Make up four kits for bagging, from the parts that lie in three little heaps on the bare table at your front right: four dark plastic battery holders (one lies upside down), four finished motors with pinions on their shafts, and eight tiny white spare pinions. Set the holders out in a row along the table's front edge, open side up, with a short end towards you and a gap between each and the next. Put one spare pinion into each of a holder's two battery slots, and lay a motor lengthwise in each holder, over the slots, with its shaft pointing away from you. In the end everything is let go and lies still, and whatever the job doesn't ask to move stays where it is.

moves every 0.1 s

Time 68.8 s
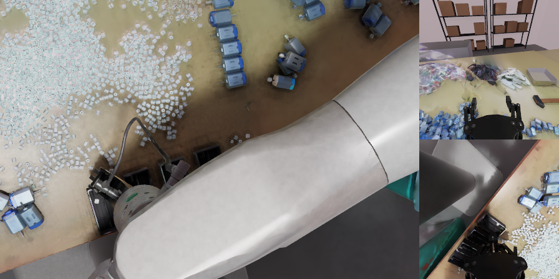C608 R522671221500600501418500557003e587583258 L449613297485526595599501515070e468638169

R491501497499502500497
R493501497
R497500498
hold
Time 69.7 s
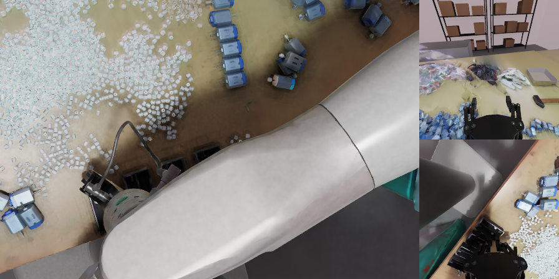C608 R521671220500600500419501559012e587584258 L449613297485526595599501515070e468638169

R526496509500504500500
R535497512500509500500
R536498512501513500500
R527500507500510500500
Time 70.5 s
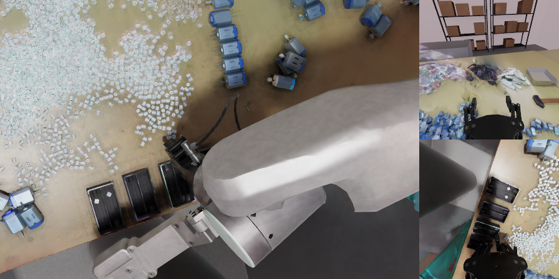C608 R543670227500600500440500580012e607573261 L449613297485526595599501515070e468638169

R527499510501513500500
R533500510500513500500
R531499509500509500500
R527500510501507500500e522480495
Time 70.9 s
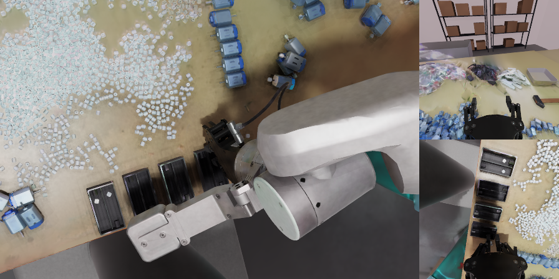C608 R554670231500600499452501588012e619570259 L449613297485526595599501515070e468638169

R524501508501505499500e514477496
R520500509501503499500
R516500506
R513500504500502500500
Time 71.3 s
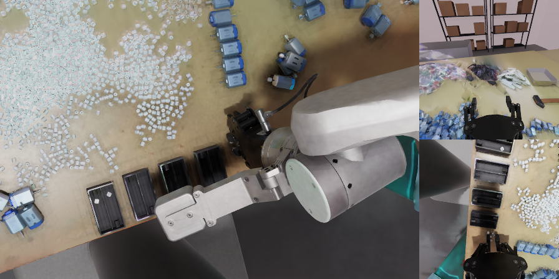C608 R561671234500600500456500590012e623564257 L449613297485526595599501515070e468638169

R511500503e501484499
R509500503500502500500e498483500
R509499505
R508500503501501500500
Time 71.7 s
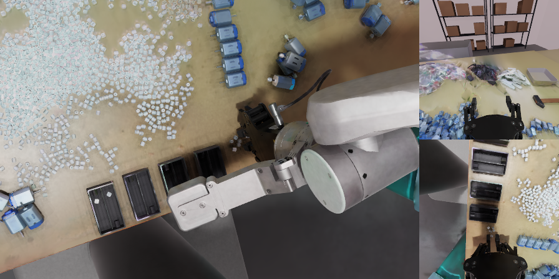C608 R564671235500600500459500591012e625560257 L449613297485526595599501515070e468638169

R508500502
R506500501
R503500500
hold
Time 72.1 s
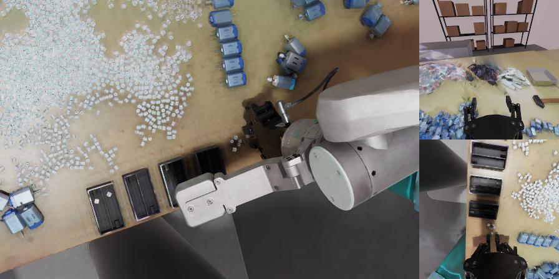C608 R566671236500600500459500591012e626559256 L449613297485526595599501515070e468638169

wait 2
R501506499
R501512500
R501513500
R501511500
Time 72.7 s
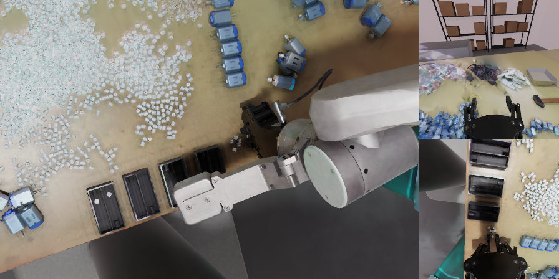C608 R566674236500600500459500591012e625561257 L449613297485526595599501515070e468638169

R500507500
R500505500
R500503500500501499488
R500502500500501500488
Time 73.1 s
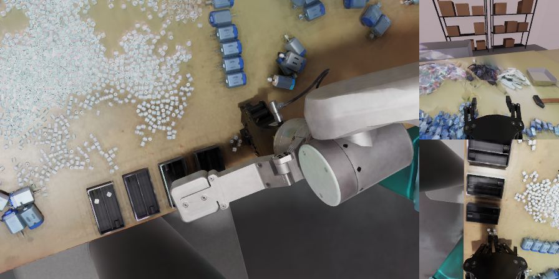C608 R566676236500600500460500591005e624562257 L449613297485526595599501515070e468638169

R496490498500500500495
R491478497
R477480494500495500500
R467490491500491501500e462493512
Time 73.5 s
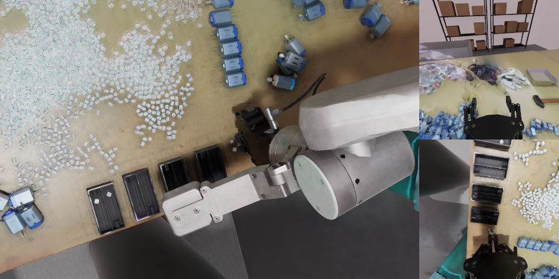C608 R561670233500600499457501590005e621560258 L449613297485526595599501515070e468638169

R476497493500493501496e466492510
R477499495502492500496
R473501493501490499496
R467501489500487500496
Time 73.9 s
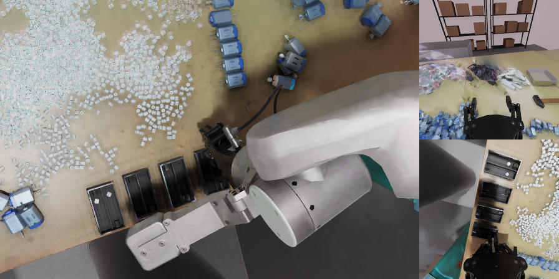C608 R551670229500600500446501584005e607559261 L449613297485526595599501515070e468638169

R468501489500487500496e451488502
R470500490500490500496e454487500
R473500494502492500496
R475501494501495500496
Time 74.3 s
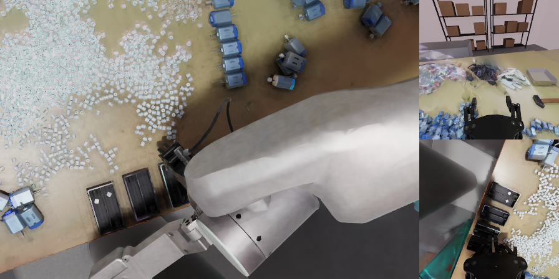C608 R539670225500600500435500576005e591556260 L449613297485526595599501515070e468638169

R477502492500496500496
R481502493e475498496
R485501494500498500496e479496496
R487501498
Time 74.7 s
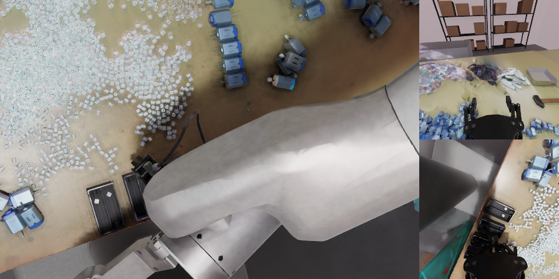C608 R533671222500600500433500574005e583556259 L449613297485526595599501515070e468638169

R490501498501498500496
R491501497
R492500497
R492500497500499500496
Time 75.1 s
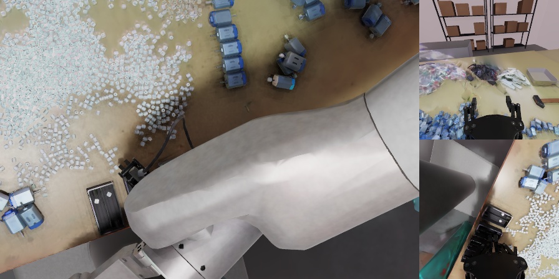C608 R530671221500600500432500573005e580557258 L449613297485526595599501515070e468638169

R492501497
R494501498
R497500499
hold
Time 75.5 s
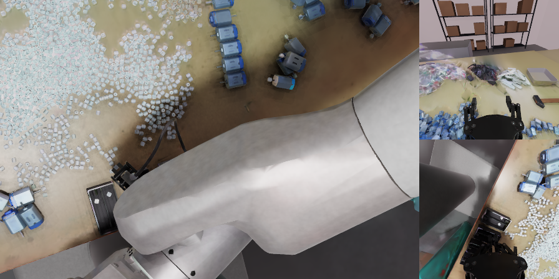C608 R528671221500600500431500573005e578557258 L449613297485526595599501515070e468638169

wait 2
R499500500500499500514
R500500500500499500508
R509498503500498500505
R520496506500496500500
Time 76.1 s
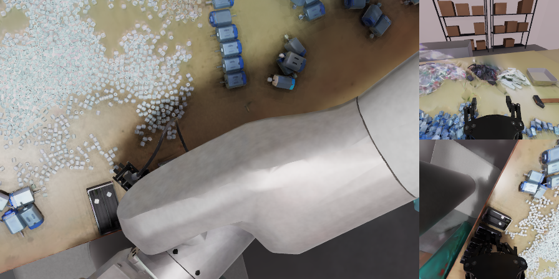C608 R530671221500600500429500571012e579555258 L449613297485526595599501515070e468638169

R528497507500492500500
R531498508500489500500
R532499508500487499500
R530499509501487499500e522490501
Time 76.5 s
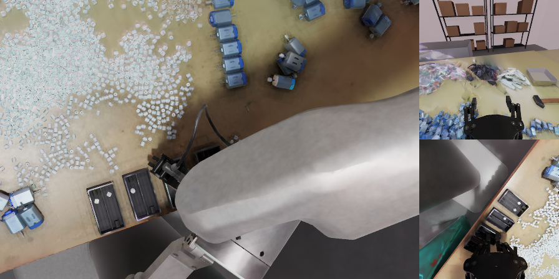C608 R540670224499600500419500558012e585548258 L449613297485526595599501515070e468638169

R528499508501490499500e526496503
R527499504499493499500
R526500504499495500500
R524500507500496500500e524498501
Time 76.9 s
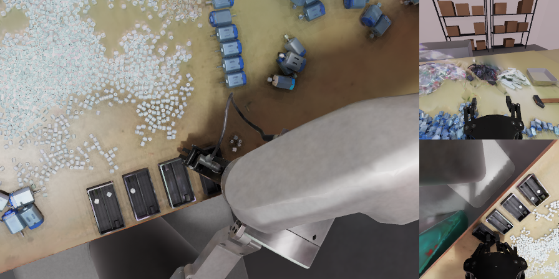C608 R550670227500600500413499549012e593546259 L449613297485526595599501515070e468638169

R521501505500497499500e525503501
R517501502499498499500
R513501500
R511500501500498500500e517505500
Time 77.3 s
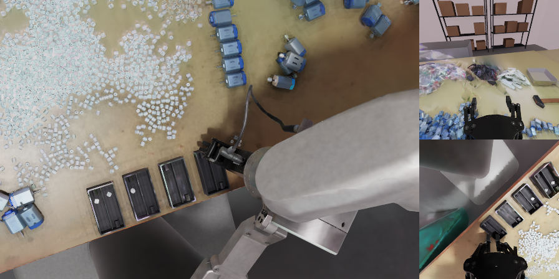C608 R556671229500600500411500546012e600547259 L449613297485526595599501515070e468638169

R509500502e519508501
R509501499
R508501499499499500500
R509501500
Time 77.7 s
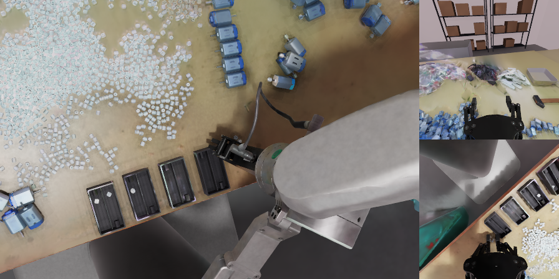C608 R559671230500600500411500545012e605548259 L449613297485526595599501515070e468638169

R507500501e517509500
R504500500e515510500
R500500496
R500500498
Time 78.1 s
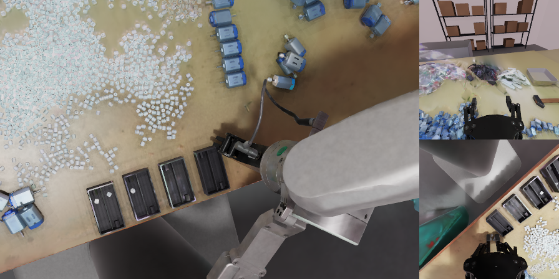C608 R560671230500600500411500545012e609550259 L449613297485526595599501515070e468638169

hold
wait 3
R501506499
R501512499
R501513500
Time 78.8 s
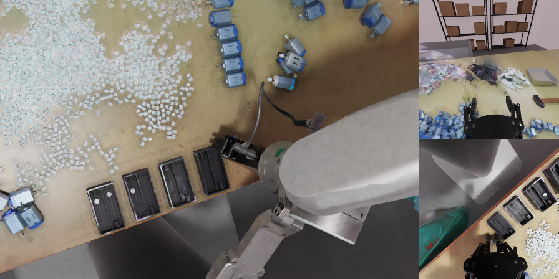C608 R560673230500600500411500545012e609552260 L449613297485526595599501515070e468638169

R500511501e508520502
R500507501e512520501
R500505499
R500503500500500500487
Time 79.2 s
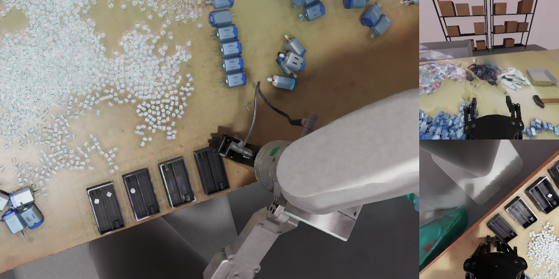C608 R560676230500600500410500544008e612557260 L449613297485526595599501515070e468638169

R500502500500500500488
R499485500500501500495e514500497
R498468500e521492494
R483471497500507501500
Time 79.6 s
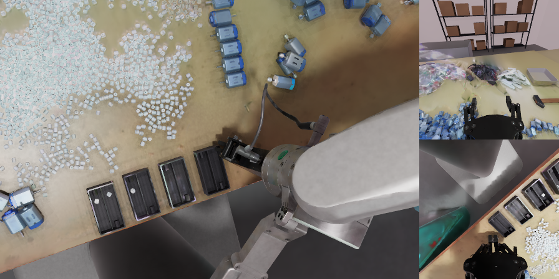C608 R560669229501600499412501547004e615558259 L449613297485526595599501515070e468638169

R470480497501512501500
R464494493501514501496
R464504491500514501496
R468508489499511500496
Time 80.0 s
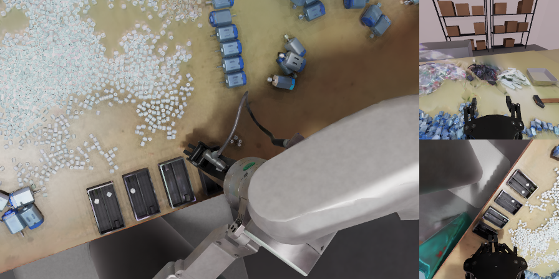C608 R547666227501600501422500563004e608565261 L449613297485526595599501515070e468638169

R470508489499509500496
R472507490499506501496
R476507492499504501496e476512500
R481506494e477505500
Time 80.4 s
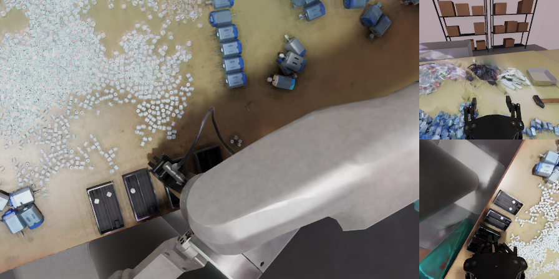C608 R537669223500600499428501569004e600574261 L449613297485526595599501515070e468638169

R485504498501502500496
R488503498
R490503498e486500500
R491502499500501500496e486496500
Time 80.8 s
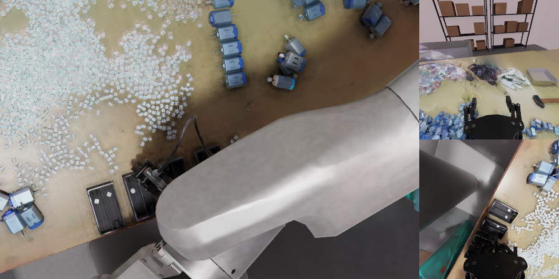C608 R533670221500600499429501571004e594575261 L449613297485526595599501515070e468638169

R492502501501502500496
R492502501
R492502498e487496499
R494501499e487491500
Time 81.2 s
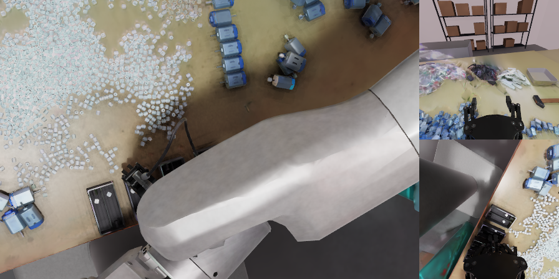C608 R531671220500600499431501572004e591574260 L449613297485526595599501515070e468638169

R497500503
R499500504
R499500502
R499500502
hold
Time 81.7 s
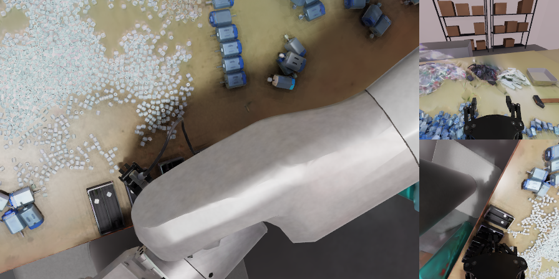C608 R530671221500600499430500572004e589573260 L449613297485526595599501515070e468638169

hold
hold
hold
R500501500500501500514
R500501500500501500508
